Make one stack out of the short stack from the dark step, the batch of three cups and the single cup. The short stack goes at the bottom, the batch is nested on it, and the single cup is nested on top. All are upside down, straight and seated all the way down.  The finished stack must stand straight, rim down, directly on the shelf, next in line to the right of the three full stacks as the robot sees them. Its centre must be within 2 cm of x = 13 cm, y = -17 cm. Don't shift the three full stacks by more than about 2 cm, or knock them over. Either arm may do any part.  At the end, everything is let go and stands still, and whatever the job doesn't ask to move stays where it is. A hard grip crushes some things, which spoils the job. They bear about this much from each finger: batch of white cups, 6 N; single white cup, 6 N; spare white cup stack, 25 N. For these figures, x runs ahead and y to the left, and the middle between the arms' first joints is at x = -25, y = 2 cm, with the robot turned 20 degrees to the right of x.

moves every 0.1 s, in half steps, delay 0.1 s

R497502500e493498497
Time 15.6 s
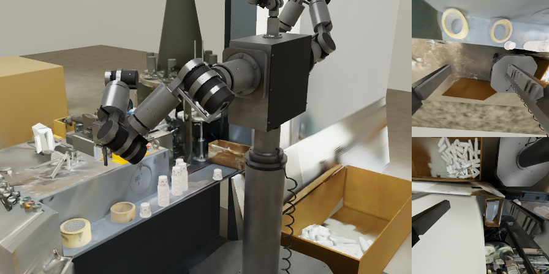C520 R586649778500600501440501420078e618519780 L421662614499600499557501582078e433617560

R492504499503504498500e470494489 L499496506
R482510496506510498500e443492479 L499496506
R474516494508514497500e418492468 L501498504
R469522495512516496500e398496455
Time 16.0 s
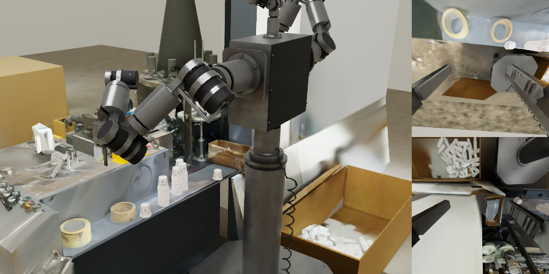C520 R583650776501600503436503424078e610518777 L421662614499600499557502582078e432617560

R464528494516516498500e386504444
R460534492517514500500e380516433
R460538492520514500500e381526423
R461540494521514502500e388538416
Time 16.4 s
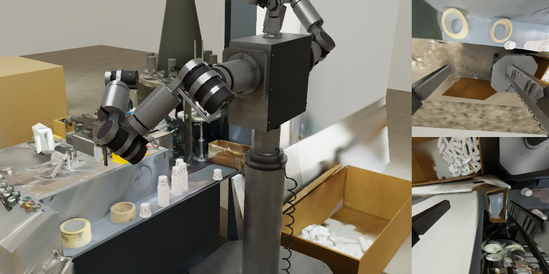C520 R574657775503599515426512434077e587520764 L421662614499600499557501582078e432617560

R463540492521508505500e404544414
R464538491520506508500e418548414
R466534490519506509500e435548421
R472528488515500507500e451542432
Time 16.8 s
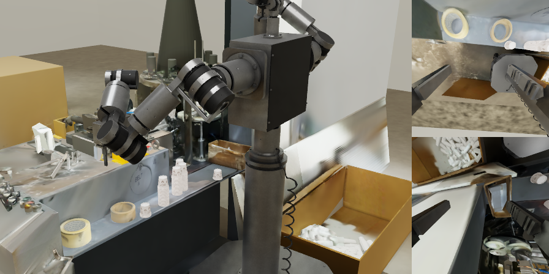C520 R567665773500596529420518443077e567528746 L421662614499600499557501582078e432617560

R480520492510500507500e469532451
R488510497505498504500e483518470
R494504499e493508487
hold
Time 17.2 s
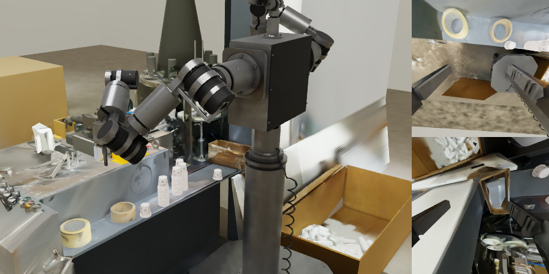C520 R563668771496593535419518444077e560534737 L421662614499600499557501582078e432617560

hold
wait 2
R494504502e497504500
R477512502500494503500e492510503
R452522502498484504500e487520512
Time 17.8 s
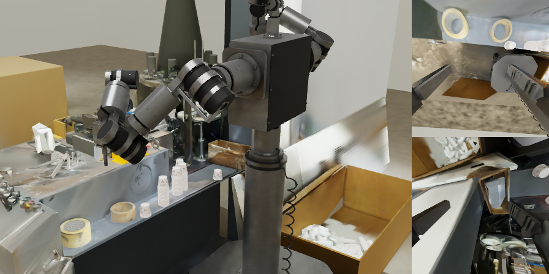C520 R561669772496593535420518443077e560536737 L421662614499600499557501582078e432617560

R432532502497478507500e482530520
R416542499497474510500e478540524
R400550495495470511500e474550526
R390558488495464511500e474558529
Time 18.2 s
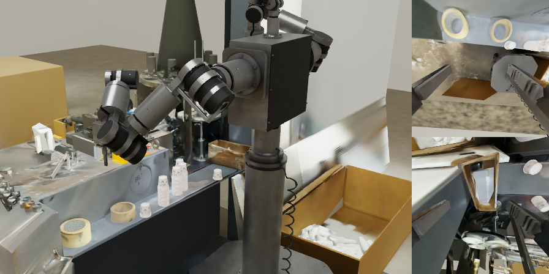C520 R545677772484593532431513429077e555543740 L421662614499600499557501582078e432617560

R383562481495462514500e475566530
R381566475494462516500e477574529
R381566468496460518500e478580528
R386566461496462518500e483586524
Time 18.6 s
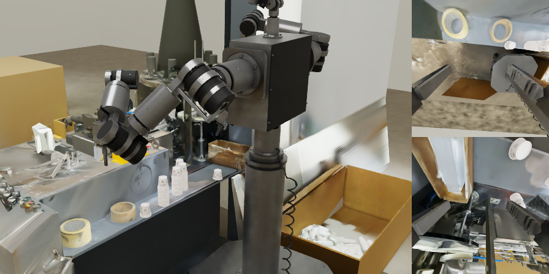C520 R518690768465591522454503411077e550558747 L421662614499600499557501582078e432617560

R394564458497464520500e488588521
R402560457500464520500e492590520
R414554456500466520500e499588516
R425550458500470520500e503586510
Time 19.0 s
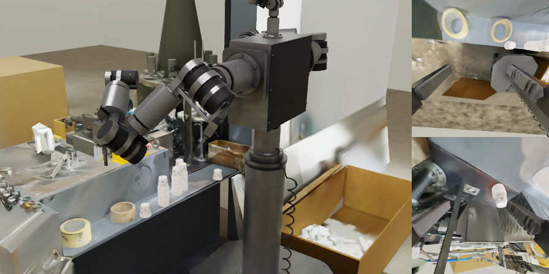C520 R494703760447584508481497402077e548577751 L421662614499600499557501582078e432617560

R436546460503474518500e507582507
R447540464503476518500e510574503
R461534469502480516500e511566502
R471528474504484512500e513556501
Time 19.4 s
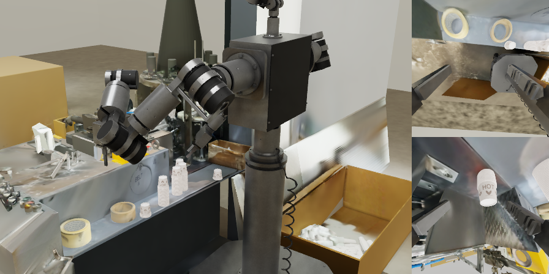C520 R480712751434576498501498400077e549594753 L421662614499600499557501582078e432617560

R479522481504488509500e512544499
R486516488502490506500e509532499
R494508492500494503500e506518498
R499504496e502506499
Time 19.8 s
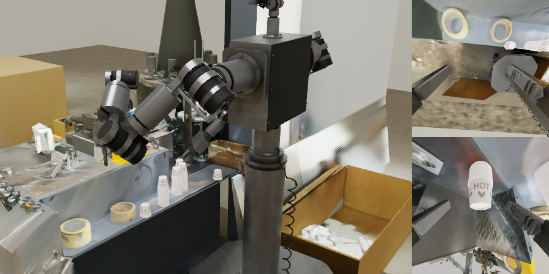C520 R475716748430571493510500400077e551602753 L421662614499600499557501582078e432617560

hold
hold
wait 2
L498504501e501502502
L497514507501496502500e505510504
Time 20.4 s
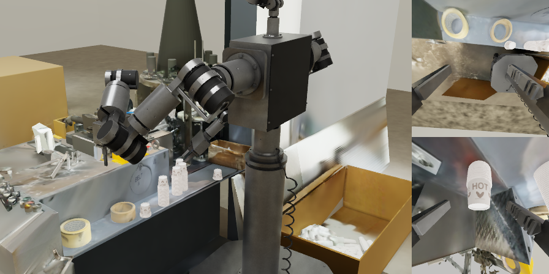C520 R475716747430571493510500401077e551603752 L421662615499600499557501582078e433617560

L497528512500492503500e510518507
L496542518501490504500e515526511
L496554522502488506500e521536512
L498564524500486507500e526542516
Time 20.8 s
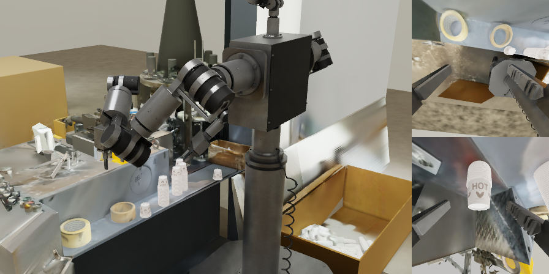C520 R475716747430571493510500401077e551603752 L420669618496600500552502586078e435621562

L498572528501486509500e532546517
L502578530501486512500e537550518
L507582530502486513500e544554517
L511582529502488513500e551556515
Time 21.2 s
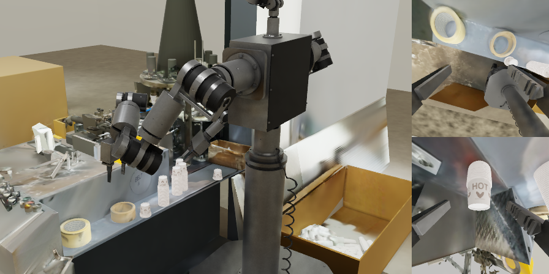C520 R475716747430571493510500401077e551603752 L420685624488599500541505591078e443631566

L518582529503490515500e556554516
L524578530504490516500e562554514
L528574529504492516500e565550515
L533568533504496516500e567546514
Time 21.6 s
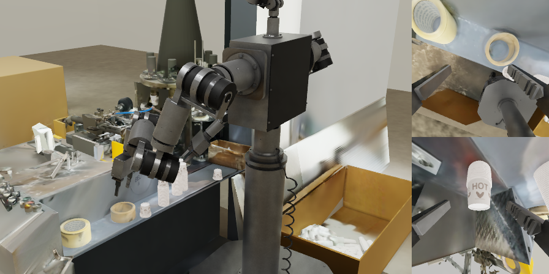C520 R475716747430571493510500401077e551603752 L423702631476597502533507594078e455643569

L539560534504498516500e568542512
L543550533507500517500e569536507
L547540535509502516500e568532505
L549534534509504513500e565526505
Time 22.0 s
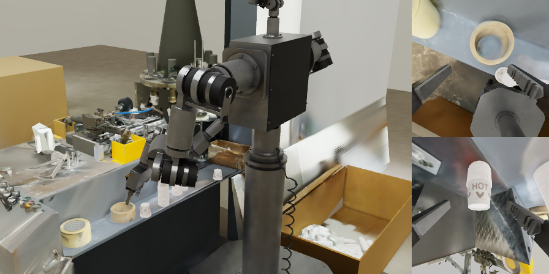C520 R475716747430571493510500401077e551603752 L431714638463593506530506595078e470652571

L546526533509504513500e561522506
L545518532508504511500e553516506
L541512530507504510500e545512507
L535508524505504506500e536508506
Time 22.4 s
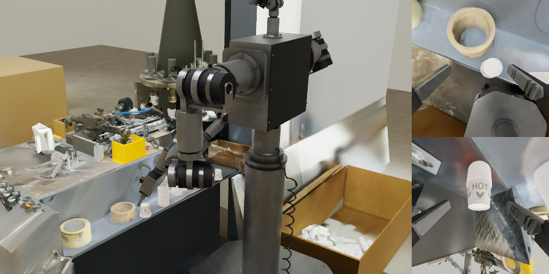C520 R475716747430571493510500401077e551603752 L441719646455588513533503594078e482656572

L524504517505504504500e527506503
L514502509e514504499
L507502503e506500501
hold
